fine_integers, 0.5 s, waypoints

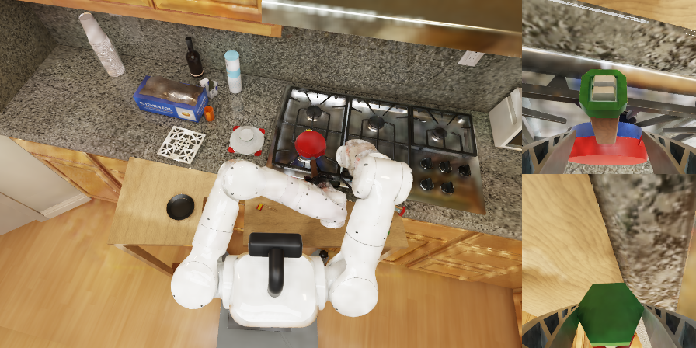R 338 -440 43, -27 -57 -78, 91 -42 0, 44. L 435 -167 79, 74 5 -67, -7 100 0, 49. Camera -111 20 1102, 47 3 -88, 3 -100 -1
33775,-44018,4336,22419,14379,-8009,4407,43503,-16750,7910,-832,23090,390,4860

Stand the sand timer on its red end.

33845,-46017,8536,24474,14184,-3606,3271,43520,-16787,7916,-920,23131,429,4972
